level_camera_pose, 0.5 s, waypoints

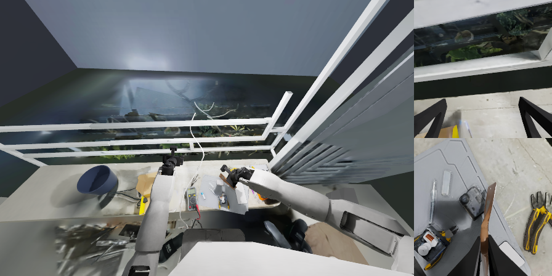R 154 815 288, -28 94 21, 62 1 78, 9. L -228 736 429, -8 62 78, 99 15 -2, 89. Base. Camera 918, 0 77 63, 100 -1 0
R539704322472594521562501578009 L443684357492562578599515498089 B500500500

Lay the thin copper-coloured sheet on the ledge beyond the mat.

R525716344474596510523496597000
